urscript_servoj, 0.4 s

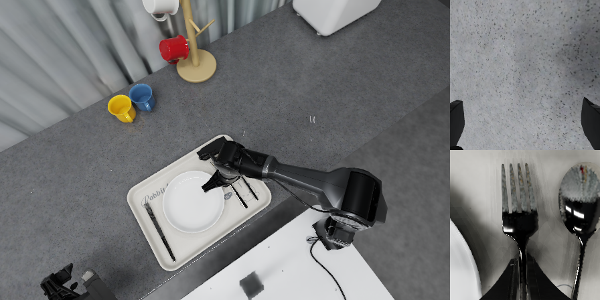R joints 36 100 -80 -2 70 36, 300 -107 22, 6 1 -100, 1 -100 -1, 5. L joints 18 65 -50 -19 53 117, 266 342 92, 53 0 -85, -85 1 -53, 99. Camera 151 -4 756, 29 -19 -94, -56 -83 -1
servoj([0.6321, 1.7516, -1.3880, -0.0321, 1.2266, 0.6266]) # right
rq_move(242) # right
servoj([0.3064, 1.1387, -0.8685, -0.3264, 0.9297, 2.0440]) # left
rq_move(2) # left

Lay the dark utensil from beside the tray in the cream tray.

servoj([0.6336, 1.7604, -1.3882, -0.0481, 1.2083, 0.6427]) # right
rq_move(255) # right
rq_move(0) # left
